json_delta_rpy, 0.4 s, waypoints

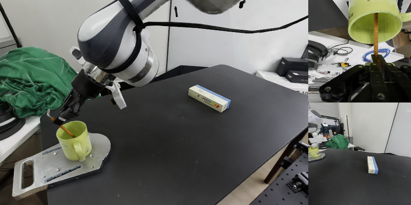R 574 410 163, 13 70 -71, -98 21 4, 7. Camera 127 380 471, 69 -46 -56, -54 -84 2

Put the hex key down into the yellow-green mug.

{"arm": {"position": {"x": 2.0, "y": -1.7, "z": -12.4}, "rotation": {"roll": -0.4, "pitch": -2.0, "yaw": 0.2}, "grip": 0.00}}
